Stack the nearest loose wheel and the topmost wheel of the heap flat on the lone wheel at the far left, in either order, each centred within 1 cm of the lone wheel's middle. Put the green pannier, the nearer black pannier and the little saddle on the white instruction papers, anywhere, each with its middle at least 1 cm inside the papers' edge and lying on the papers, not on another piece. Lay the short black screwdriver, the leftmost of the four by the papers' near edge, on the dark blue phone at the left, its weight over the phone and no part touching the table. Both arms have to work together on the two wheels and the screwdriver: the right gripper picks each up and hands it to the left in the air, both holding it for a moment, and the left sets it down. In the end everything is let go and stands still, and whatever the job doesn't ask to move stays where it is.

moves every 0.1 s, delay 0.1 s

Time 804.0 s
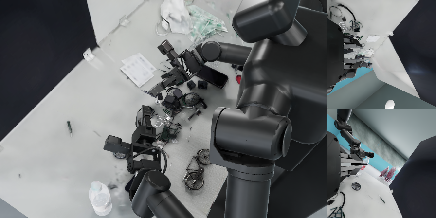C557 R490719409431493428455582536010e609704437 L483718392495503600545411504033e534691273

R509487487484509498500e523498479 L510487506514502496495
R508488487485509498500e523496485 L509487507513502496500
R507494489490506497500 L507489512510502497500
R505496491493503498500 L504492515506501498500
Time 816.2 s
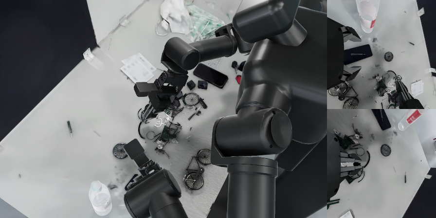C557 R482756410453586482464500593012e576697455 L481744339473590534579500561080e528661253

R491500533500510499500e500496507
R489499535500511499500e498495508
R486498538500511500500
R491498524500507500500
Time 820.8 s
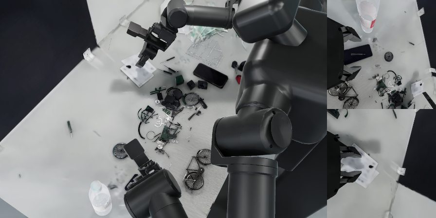C557 R475753477450586508516500599046e579685471 L481744339473590534579500561080e528661253

R535502487500487499510
R535500487501487500509
R535501488501487500505
R535502486500487499509
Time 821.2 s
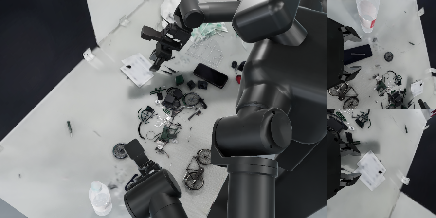C557 R488752472450586498497500600057e592681478 L481744339473590534579500561080e528661253

R535501487500487499508
R534500487500487500506
R521501493501493500500e517493504
R519502493501494499505e514495502
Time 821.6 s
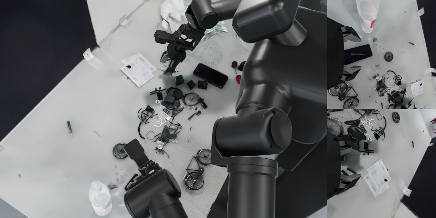C557 R501752467451586490479500598065e603675483 L481744339473590534579500561080e528661253

R519500491499492500500
R520500494500493500500
R518502494500494499500
R514501494500495499500
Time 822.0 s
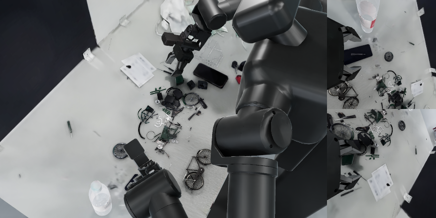C557 R508752464452586485470500595069e609672484 L481744339473590534579500561080e528661253

R510501497500497500500
R508500497500497500500
R509501497500497499500
R508500496500497500500
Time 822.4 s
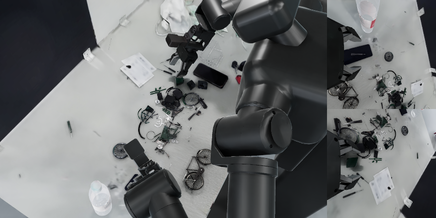C557 R512752463453587483465500594069e611669485 L481744339473590534579500561080e528661253

R508501497500497500500
R508501497500497500500
R505501498
R503501499
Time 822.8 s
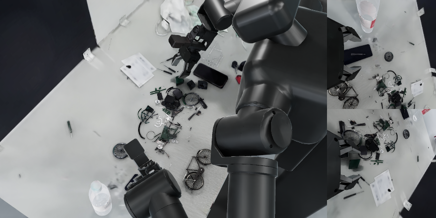C557 R514752462453586481462500593069e613667486 L481744339473590534579500561080e528661253

hold
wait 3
R501505499500499499494
R501509500500498499494
R500517501500496500489
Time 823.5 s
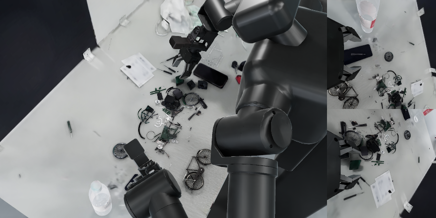C557 R515754461454587480461500592067e613667485 L481744339473590534579500561080e528661253

R500523502500495500489
R501524500500496500489
R500520501500498500491
R500514500500499500495
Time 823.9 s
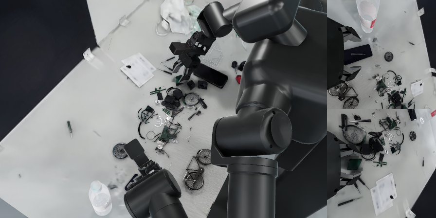C557 R515762461455587478455500589053e612670484 L481744339473590534579500561080e528661253

R499510501
R499507500
R500505500
R500502500499500500494
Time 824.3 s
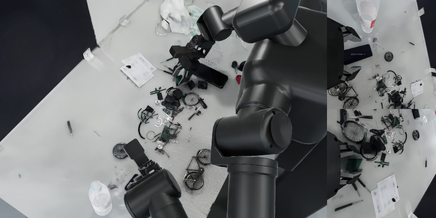C557 R515766461455587478454499589050e611672483 L481744339473590534579500561080e528661253

R500501500499500499494
R500501501500501499489
R499500501500501500489
R499500500500500500489
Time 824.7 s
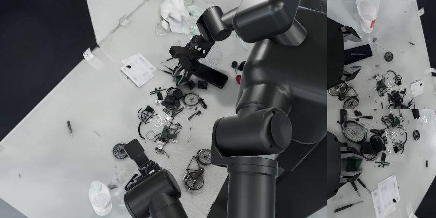C557 R515766461456587477454500589041e611673483 L481744339473590534579500561080e528661253

R499500500500500500489
R499500501500500500494
R500500501500500500494
R500495501500500500494
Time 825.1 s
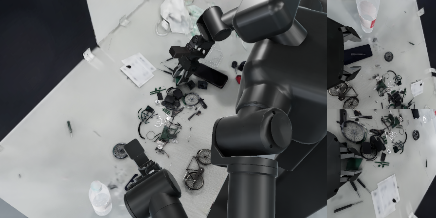C557 R515766461456587477454500589039e611672483 L481744339473590534579500561080e528661253

R500489500500500500504
R499479501
R498472501
R498476502
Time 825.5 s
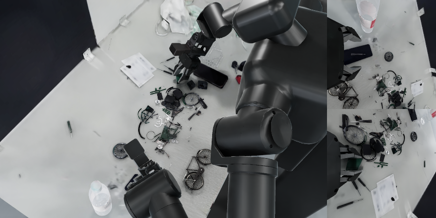C557 R516761461456587477454501589039e611670484 L481744339473590534579500561080e528661253

R498483501
R500492500
R499496500
hold
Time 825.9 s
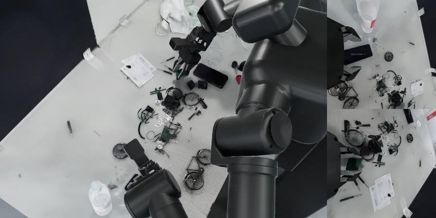C557 R515755461456587477454500589039e612667486 L481744339473590534579500561080e528661253

hold
R493498504500502500500
R487498508500505500500
R476497514501508501500
R470497518500510501500
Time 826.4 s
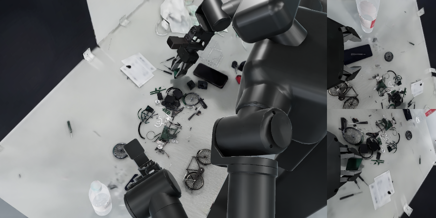C557 R512755464455587479459500591039e610669485 L481744339473590534579500561080e528661253

R472496515500509501500
R472496516500509500500
R470496517500510500500
R468495519500511501500
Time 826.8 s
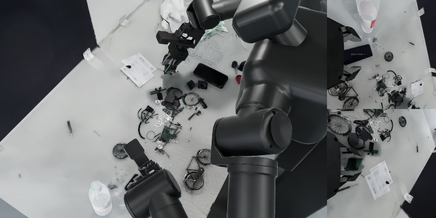C557 R501754470453587486471500596039e602674483 L481744339473590534579500561080e528661253

R469496518500511501500
R468496518500511501500
R469496517500510501500
R469497518500510500500
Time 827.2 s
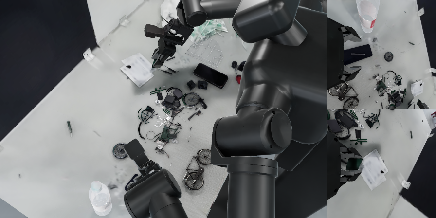C557 R489753478451587494487500599039e592679480 L481744339473590534579500561080e528661253

R468499518500511500500
R472498515500509501500
R475506514499506501500
R475514517500506500500
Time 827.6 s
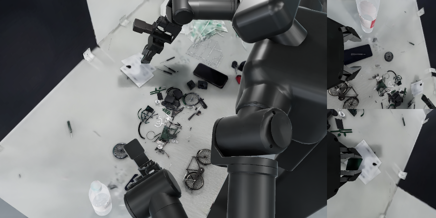C557 R477753484450587500500500600039e581682476 L481744339473590534579500561080e528661253

R482519511500503500500e476504487
R488520504
R496518502
R499514501
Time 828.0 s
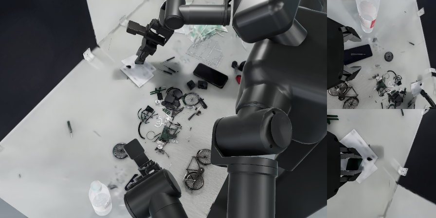C557 R471761489450586502504500600039e573683472 L481744339473590534579500561080e528661253

R499509500
R500506499
R499502499500500500515
R500501500500500500515
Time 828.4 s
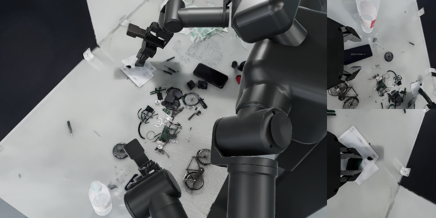C557 R470764489450586502504500600040e572683471 L481744339473590534579500561080e528661253

R499501500500500500511
hold
hold
hold
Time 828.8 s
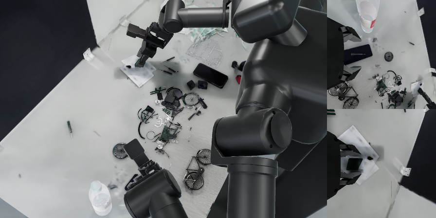C557 R470764489450587502504500600052e572683471 L481744339473590534579500561080e528661253

hold
R500491499
R501483500
R509475497
R517472494
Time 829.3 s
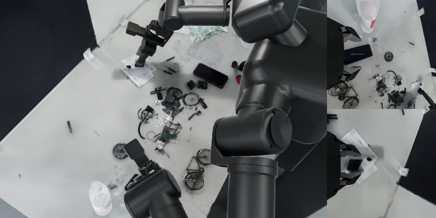C557 R471760488450587502504500600052e574683472 L481744339473590534579500561080e528661253

R526482490500501500506
R532493487500501500506
R536500485
R535501486500501499500
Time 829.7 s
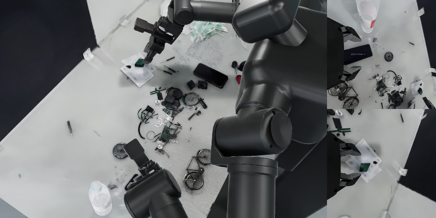C557 R481753484450586503505500600057e585684474 L481744339473590534579500561080e528661253

R535502486
R536502484499501500500
R526502490e525506494
R525502491500501499507e524505493
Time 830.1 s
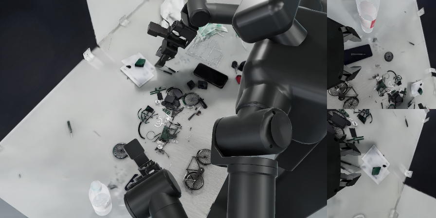C557 R494753478450586503506500600058e599686473 L481744339473590534579500561080e528661253

R529501487500502500506
R536502484
R526502490
R525502490
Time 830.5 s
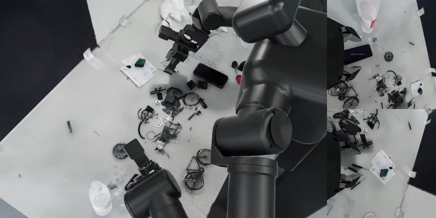C557 R505753473450586504508500600063e610687471 L481744339473590534579500561080e528661253

R529500488500501500500
R536502485500502499500
R525502490
R525502489499501499507
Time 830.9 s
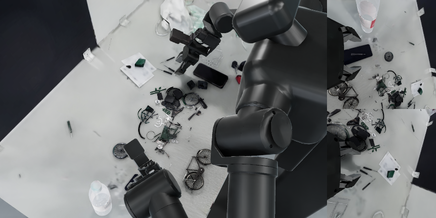C557 R516753468450586505510499600063e621685469 L481744339473590534579500561080e528661253

R530500488500501500507
R536502485
R526502489
R523502491
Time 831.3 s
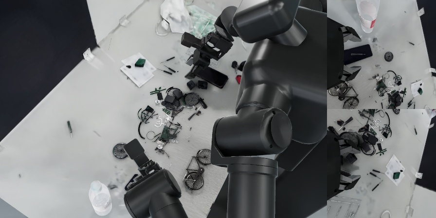C557 R527754463450586505511500599070e631681467 L481744339473590534579500561080e528661253

R522500492500501500500
R523501491
R519501494
R515501495e513495493
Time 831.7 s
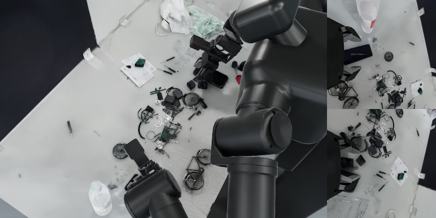C557 R534754460450586506511500599070e638677465 L481744339473590534579500561080e528661253

R511501496e509497493
R509500496500501499500
R508500497
R508500496
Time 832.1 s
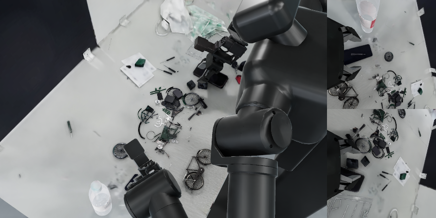C557 R539754458451587506512500599070e642675463 L481744339473590534579500561080e528661253

R508500497
R508500498
R506500498
R504500499
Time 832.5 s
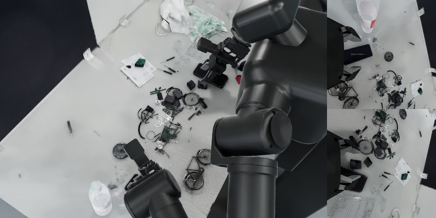C557 R541754457451587506512500599070e644674462 L481744339473590534579500561080e528661253

hold
hold
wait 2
R497503501500501500494
R495507501500501500494
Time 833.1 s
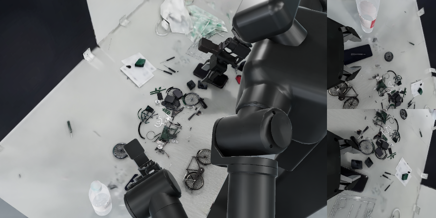C557 R542754457451587506512500599069e644674462 L481744339473590534579500561080e528661253

R493517502500501500489
R492523502500502500489
R494523500499502500489
R497520499499500500489
